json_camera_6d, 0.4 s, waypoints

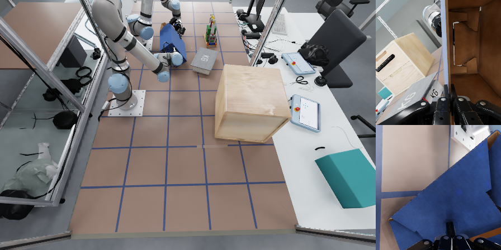R -111 -576 1314, -14 -47 87, -6 -87 -48, 0. L -69 -783 1428, 12 89 -44, -80 35 48, 4. Camera 993, 2 -49 -87
{"right": {"position": [-0.111, -0.576, 1.314], "rotation": [-0.988, 0.122, -0.092, -0.063, -0.874, -0.482], "gripper": 0.000}, "left": {"position": [-0.069, -0.783, 1.428], "rotation": [-0.584, -0.298, -0.755, -0.803, 0.346, 0.484], "gripper": 0.004}}

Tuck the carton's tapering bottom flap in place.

{"right": {"position": [-0.112, -0.579, 1.309], "rotation": [-0.988, 0.124, -0.091, -0.064, -0.872, -0.486], "gripper": 0.000}, "left": {"position": [-0.070, -0.783, 1.428], "rotation": [-0.584, -0.298, -0.755, -0.803, 0.346, 0.484], "gripper": 0.000}}
